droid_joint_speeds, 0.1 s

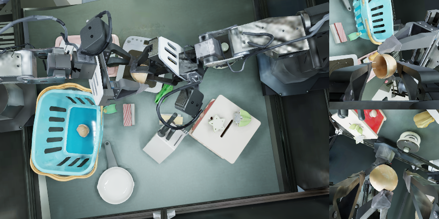R joints -2 -13 29 -6 16 -20, 25 -5 266, 4 85 -52, -91 -19 -38, 61. L joints 4 -11 26 -1 17 -74, 22 0 269, 4 -84 -54, -23 -54 81, 44. Camera 143 36 774, -6 1 -100, 13 99 0

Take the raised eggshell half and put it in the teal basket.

[-0.01, -0.01, 0.02, 0.03, -0.02, -0.04, 0.67, 0.00, 0.00, 0.01, -0.02, -0.01, 0.02, 1.00]
